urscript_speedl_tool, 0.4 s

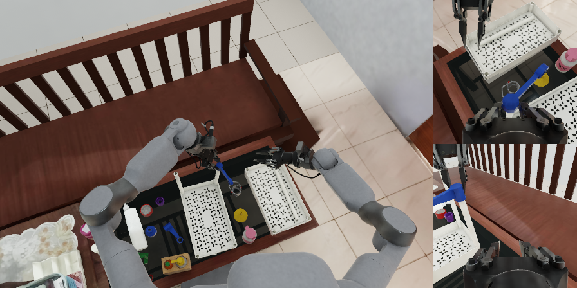R 164 1234 546, -81 52 28, 34 4 94, 34. L -3 1195 487, 42 90 -5, -20 4 -98, 26. Camera 1461, -1 90 44, 100 1 0

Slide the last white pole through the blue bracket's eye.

speedl(in_tool([-0.109, -0.068, -0.073, -0.28, -0.20, 0.28]), a=5) # right
rq_move(155) # right
speedl(in_tool([-0.009, 0.009, -0.008, -0.27, 0.07, 0.39]), a=5) # left
rq_move(255) # left
